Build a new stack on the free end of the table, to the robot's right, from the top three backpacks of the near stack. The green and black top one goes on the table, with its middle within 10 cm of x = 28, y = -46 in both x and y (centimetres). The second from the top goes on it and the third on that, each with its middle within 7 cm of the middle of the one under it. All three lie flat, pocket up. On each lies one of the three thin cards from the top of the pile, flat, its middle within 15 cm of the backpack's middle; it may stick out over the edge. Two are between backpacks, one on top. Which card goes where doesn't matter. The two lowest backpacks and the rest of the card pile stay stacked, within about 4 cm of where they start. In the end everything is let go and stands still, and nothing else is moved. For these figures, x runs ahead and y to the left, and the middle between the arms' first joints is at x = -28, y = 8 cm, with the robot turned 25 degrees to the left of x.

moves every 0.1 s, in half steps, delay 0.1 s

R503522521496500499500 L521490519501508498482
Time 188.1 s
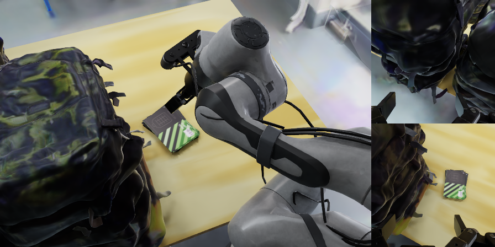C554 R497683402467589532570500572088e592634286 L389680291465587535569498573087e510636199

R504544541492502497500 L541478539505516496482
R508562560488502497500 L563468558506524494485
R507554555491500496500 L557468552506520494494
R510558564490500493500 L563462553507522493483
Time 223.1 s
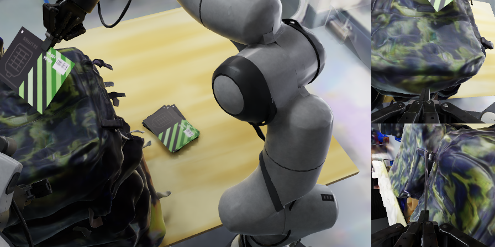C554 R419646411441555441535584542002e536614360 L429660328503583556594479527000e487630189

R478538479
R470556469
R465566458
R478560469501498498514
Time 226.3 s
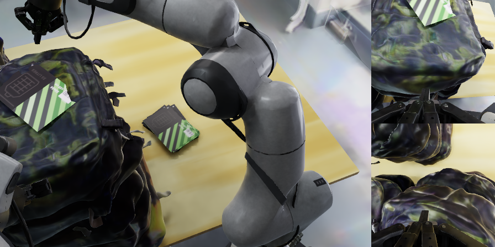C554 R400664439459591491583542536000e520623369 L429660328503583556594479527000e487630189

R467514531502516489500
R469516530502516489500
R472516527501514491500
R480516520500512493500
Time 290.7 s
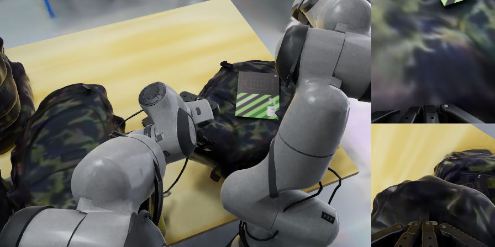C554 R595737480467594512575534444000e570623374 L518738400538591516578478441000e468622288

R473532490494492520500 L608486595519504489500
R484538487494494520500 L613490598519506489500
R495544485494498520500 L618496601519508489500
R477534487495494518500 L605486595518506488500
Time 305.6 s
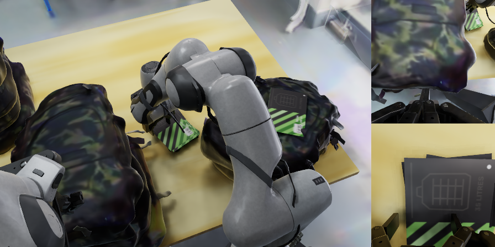C554 R473808464503600500576497565080e515657397 L433702336511594534594480527000e480615210

R508504517507502497500
R512504522507502500500
R506502520507502500500
R501504513
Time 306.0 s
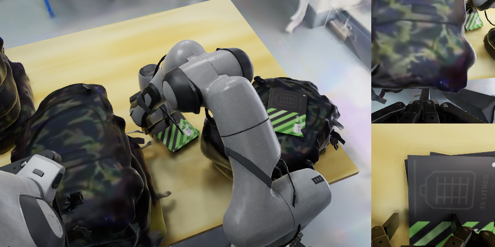C554 R474808466504600502577496564080e513657396 L433702336511594534594480527000e480615210

R497506505
R496506499
R494506498
R497506498
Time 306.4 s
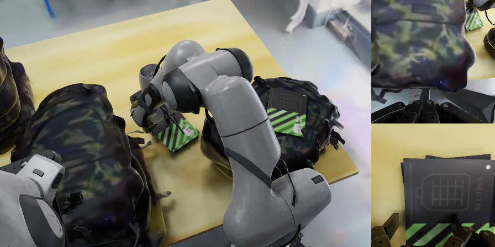C554 R474808466504600503577495564080e513657396 L433702336511594534594480527000e480615210

R499506502
R501506503
R502504504
hold
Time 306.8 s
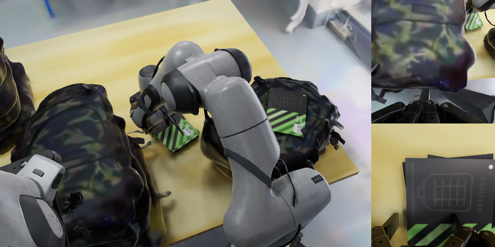C554 R474809466504600504577495564080e513657396 L433702336511594534594480527000e480615210

hold
hold
hold
hold
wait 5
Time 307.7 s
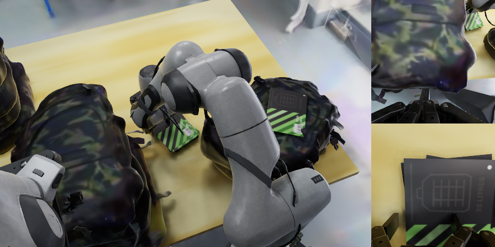C554 R474808467504600504577494564080e513658396 L433702336511594534594480527000e480615210

hold
hold
R500500500500500500487
R500498500500500500487
R500498500500500500489
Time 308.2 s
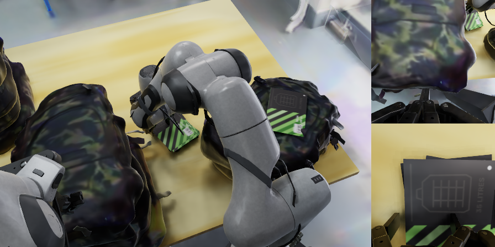C554 R474809467504600504577494564068e513658396 L433702336511594534594480527000e480615210

hold
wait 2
R516498508500504500500e508498503
R547500524500510500500e521500512
R561500531500512500500e529500514
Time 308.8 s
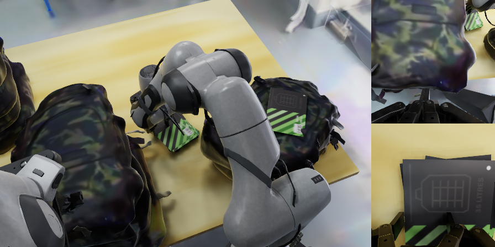C554 R475809468504600504577494563067e514658397 L433702336511594534594480527000e480615210

R550500526500510500500e524500514
R531500515500506500500
R508500503
R495500497
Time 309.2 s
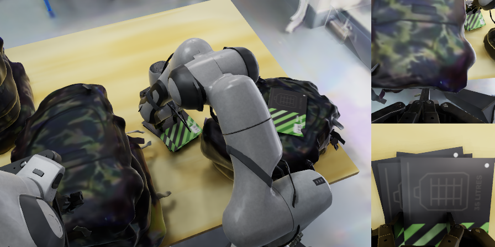C554 R482809471504600504581495559067e517658398 L433702336511594534594480527000e480615210

R492500495
R495500497
hold
hold
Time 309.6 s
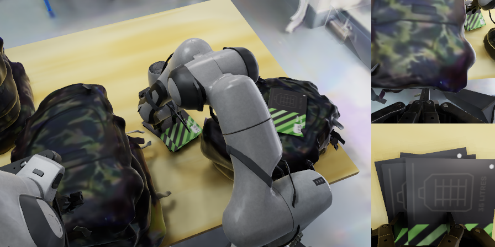C554 R481809471504600504580495559067e517658398 L433702336511594534594480527000e480615210

R504500501
R504500501
R504500501
R504500501
R504500501
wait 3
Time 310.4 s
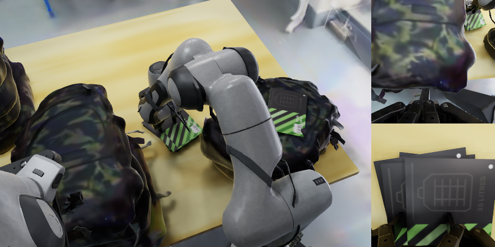C554 R482809471504600504580495560067e517658398 L433702336511594534594480527000e480615210

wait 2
R501480498
R501460498
R517456507491502513492
R534454513482502527492
R552458515471502541494
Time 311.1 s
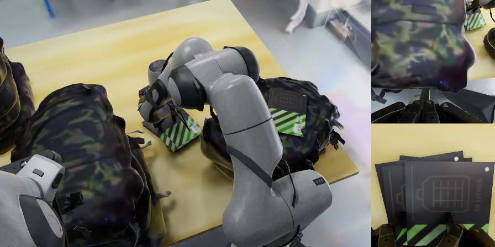C554 R482806472501600503580497559059e522657399 L433702336511594534594480527000e480615210

R563460520466502547500
R560462525466500552492
R547464526468500556492
R530470527470500557491
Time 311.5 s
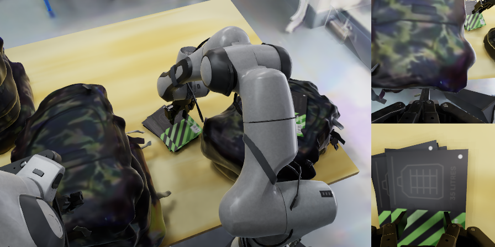C554 R496801476478596485579526556051e543658405 L433702336511594534594480527000e480615210

R522476529469500558500
R519480534469500558491
R519480541470502560491
R520478546472502561492
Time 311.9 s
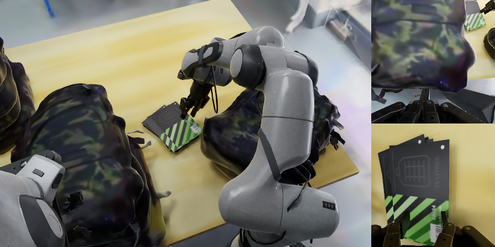C554 R503799477460587472572549549043e556665408 L433702336511594534594480527000e480615210

R523476549472504561500
R509480544483504548500
R500496543491504535500
R491508539498502525500
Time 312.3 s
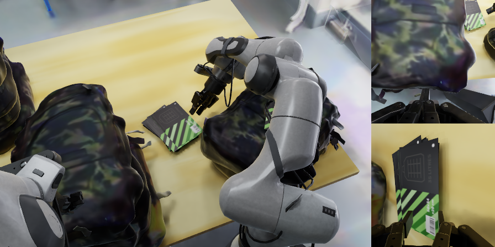C554 R510799481443573463561568541042e564678410 L433702336511594534594479527000e480615210

R482504531501500517500
R476506525502500516500
R478504519501500513500
R480504516502500511500
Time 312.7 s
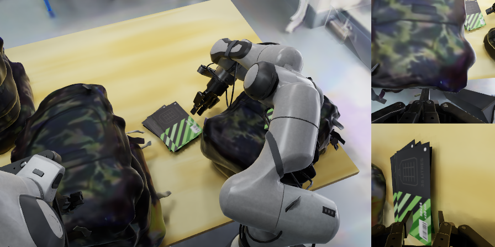C554 R509802482441572462559570540042e565684410 L433702336511594534594479527000e480615210

R484502513502500511500
R487502513502500511500
R487502513502500511500
R488502514503500509500
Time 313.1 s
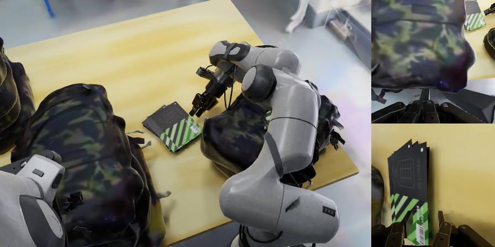C554 R509805482441571462559570540042e564687411 L433702336511594534594480527000e480615210

R488498514503500509500
R488492514503500509500
R490490515503500509500
R490488515503500509500
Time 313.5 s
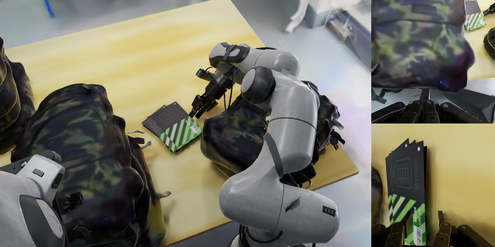C554 R508806482441571462559570540042e564689411 L433702336511594534594480527000e480615210

R490486515503500509500
R491486513503498509500
R490486512502500508500
R492490509501500506500
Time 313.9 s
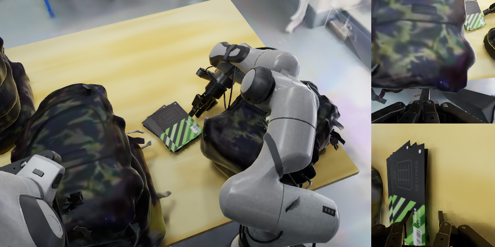C554 R508805483439570463557571541042e563689411 L433702336511594534594480527000e480615210

R495494504
hold
hold
hold
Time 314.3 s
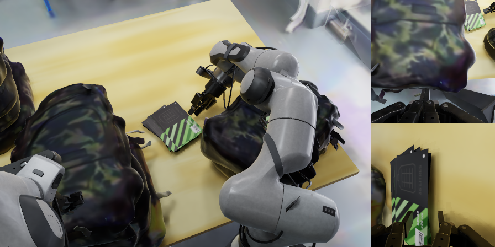C554 R507804484438569463556572541042e563690411 L433702336511594534594480527000e480615210

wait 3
R491508496
R479518491500502500500
R464518479
R450518470
R457514471
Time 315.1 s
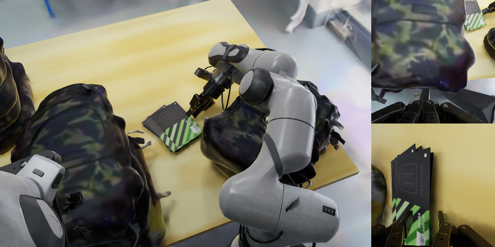C554 R503806482437568462555573541042e562690411 L433702336511594534594479527000e480615210

R466510475
R485502483
R498498492
R503484495501504498500
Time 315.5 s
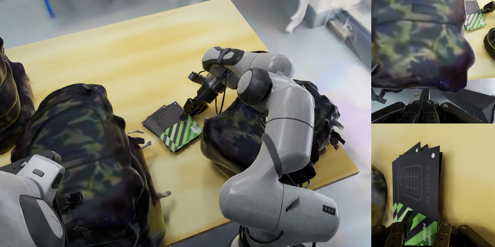C554 R498808479437568462554573541042e561690411 L433702336511594534594479527000e480615210

R505472496
R508466496497504501486
R509460494495502504486
R509456489490502508474
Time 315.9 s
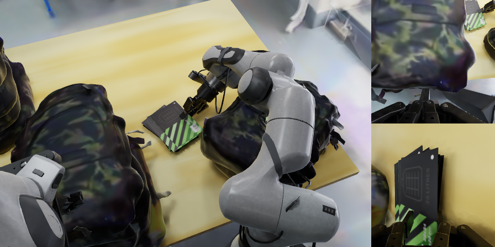C554 R498806481435567463554574540030e562690411 L433702336511594534594479527000e480615210

R509456487489500510485
R503452488488500511472
R496450488490500512481
R485446486491502511486
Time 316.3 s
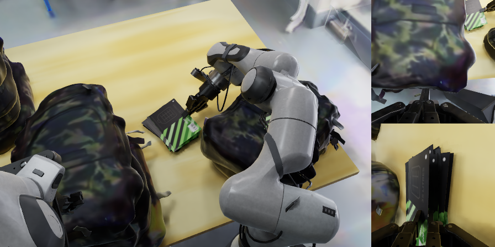C554 R499800479432560459549580536009e564689411 L433702336511594534594479527000e480615210

R479444481491502511491
R487426484495500504494
R495408485
R504426486497500493500
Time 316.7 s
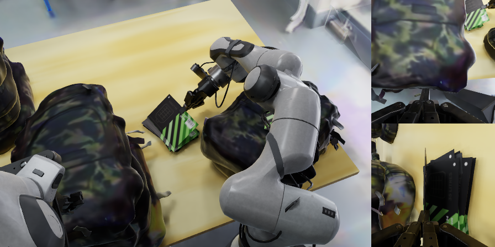C554 R495791479427554458542584534002e565687410 L433702336511594534594479527000e480615210

R509446482496502492500
R510468478496502492500
R508486474494502494498
R508494474494502494498
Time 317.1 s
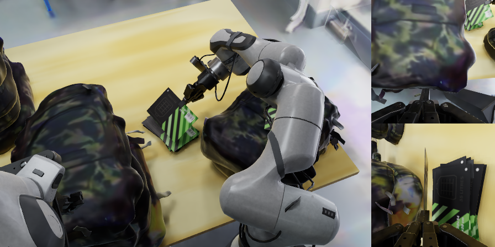C554 R495785479428555458543583535002e566682410 L433702336511594534594479527000e480615210

R507494478494502494498
R507494483496502495498
R502496487496502495498
R497502486
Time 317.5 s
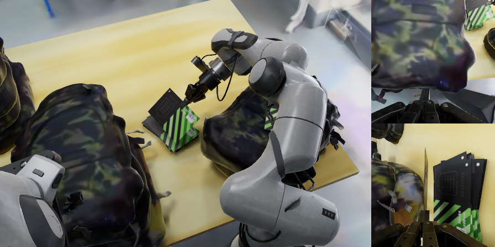C554 R497783478428555458544583533002e567680409 L433702336511594534594479527000e480615210

R493506488
R493510493
R497508498
R499504502
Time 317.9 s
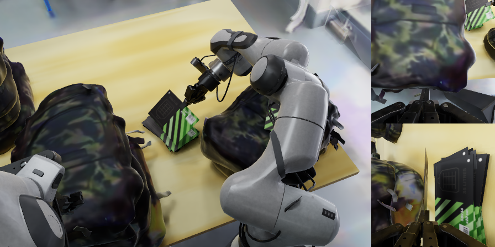C554 R496784476429555457545583532002e568678409 L433702336511594534594479527000e480615210

R501502506
R501502506
R501502506
R501502506
R501502506
R501502506
R499502504
R499502504
hold
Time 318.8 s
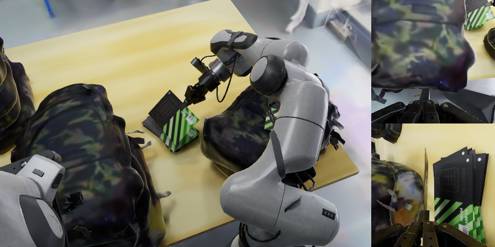C554 R496784477429556457546583532002e567678409 L433702336511594534594479527000e480615210

hold
hold
hold
hold
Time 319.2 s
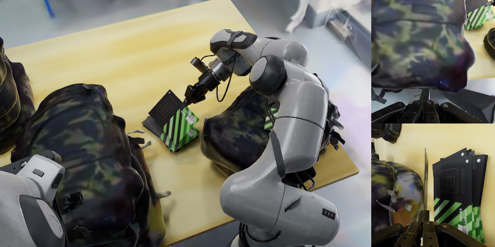C554 R496784477429556457546583532002e567678409 L433702336511594534594479527000e480615210

hold
hold
hold
hold
R499496497
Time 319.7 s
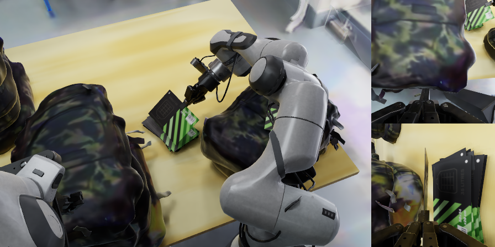C554 R496784477429556457546583532002e567678409 L433702336511594534594479527000e480615210

R495452511
R490406522
R486366529
R485342526
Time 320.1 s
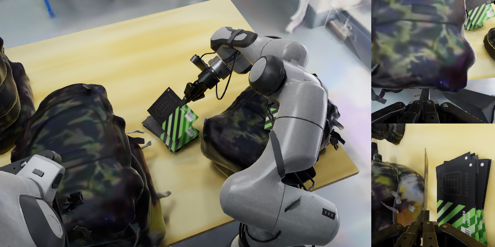C554 R494777480427554457544584532002e567676409 L433702336511594534594479527000e480615210

R488332511501494496498
R491332496499488494498
R492336483499484494498
R493342478497484493498
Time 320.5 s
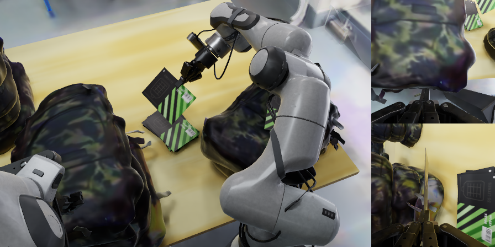C554 R491749482430554453541584536002e565666407 L433702336511594534594479527000e480615210

R492348476497484493498
R492350476497484493498
R487352472497486493498
R480354468499486494498
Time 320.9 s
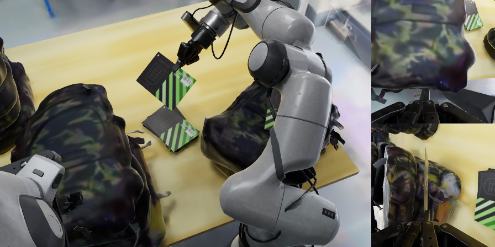C554 R489729479434553447537584539002e562658405 L433702336511594534594479527000e480615210

R463366454499486494498
R449378440499486494498
R440410432497490493498
R438440426497496493498
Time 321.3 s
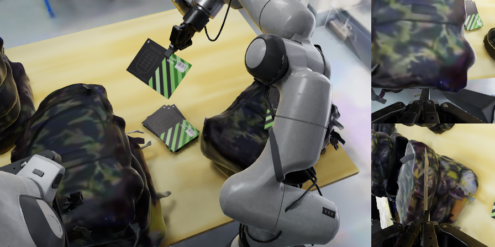C554 R482709473438553442533585542002e559651402 L433702336511594534594479527000e480615210

R442464421498500492498
R464486438498502492498
R463500440499506490498
R456506435501508491498
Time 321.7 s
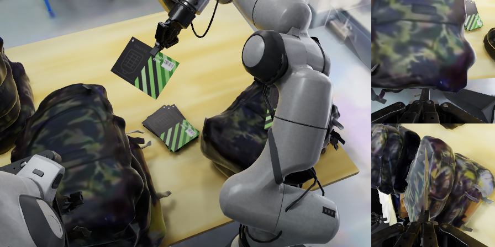C554 R473703465440552439531585542002e557645399 L433702336511594534594479527000e480615210

R446508426501508491498
R460510438501508491498
R460512433502506489498
R459512432502508489498
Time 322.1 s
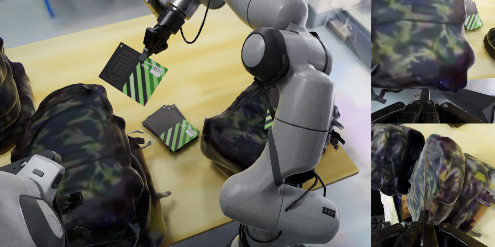C554 R464702457439551439531586541002e555639395 L433702336511594534594479527000e480615210

R448514425504508491498
R464514438504508491498
R462516434505508489498
R459516432505508489498
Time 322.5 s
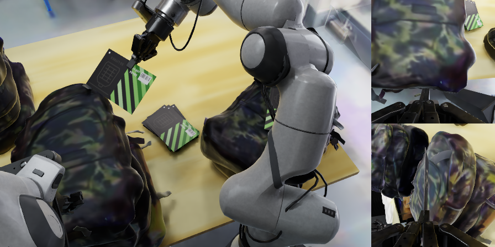C554 R455702449439550439530586540002e554635392 L433702336511594534594479527000e480615210

R448518425505508489498
R464518438505506489498
R461520436505506489498
R457518434505508489498
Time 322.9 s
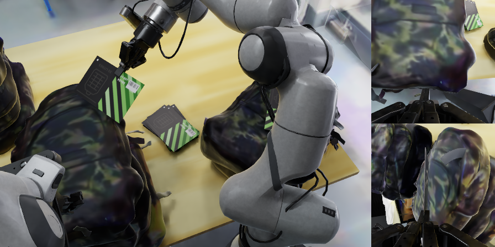C554 R447702441439550438530586540002e551631388 L433702336511594534594479527000e480615210

R449518428505508489498
R465520441505508489498
R461520439506506487498
R458520436506508487498
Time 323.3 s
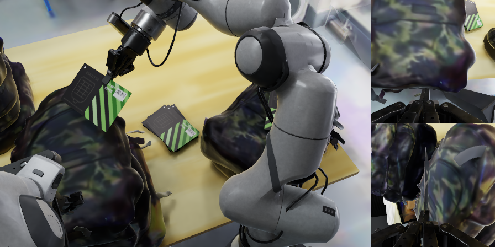C554 R439702433439549438530587540002e549628385 L433702336511594534594479527000e480615210

R451520429506508487498
R465522441506508487498
R464526438506508487498
R461528439506508487498
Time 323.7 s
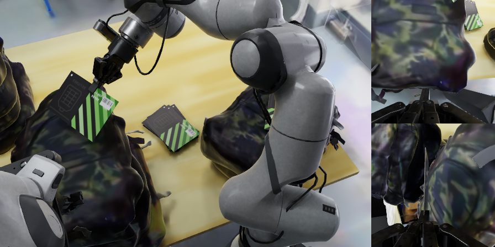C554 R430702425439550438530587540002e546626383 L433702336511594534594479527000e480615210

R454530432507508490498
R467530445508508488498
R471548445508506488498
R476564446506508487498
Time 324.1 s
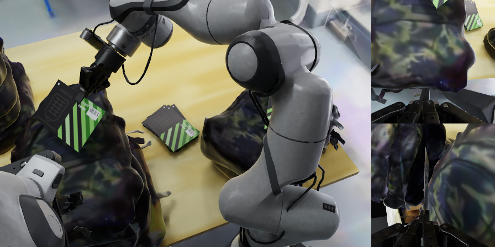C554 R422703417439550438530587540002e543625382 L433702336511594534594479527000e480615210

R472576444505508489498
R483564453505506489498
R499560476505506492514
R514556497506504494506
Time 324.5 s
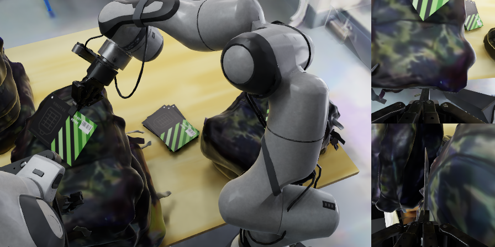C554 R417711411440551439533586540003e541625381 L433702336511594534594479527000e480615210

R524564511508506491514
R526574515511504490505
R525574509515502488508
R521572502519500486500
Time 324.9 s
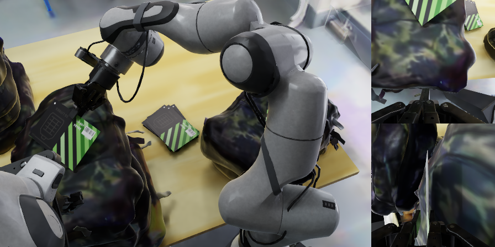C554 R418716413439552441535585539018e540626383 L433702336511594534594479527000e480615210

R529556510518498488500
R539542521517498489500
R552526534513498492500
R559514546512498493500
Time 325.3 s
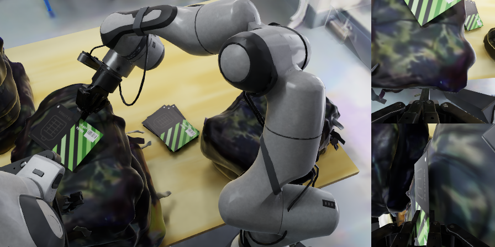C554 R421721417440556443538583541018e540627384 L433702336511594534594479527000e480615210

R541496561519498486500
R522480569523496479500
R504472567525496476500
R478478562526504472500
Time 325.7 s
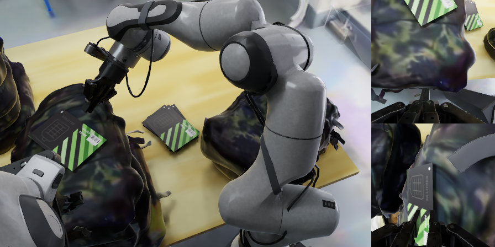C554 R423718426442562448541578547018e540628384 L433702336511594534594479527000e480615210

R464492558526512467500
R453510557524524463491
R444524564526532464491
R439530568525538466493
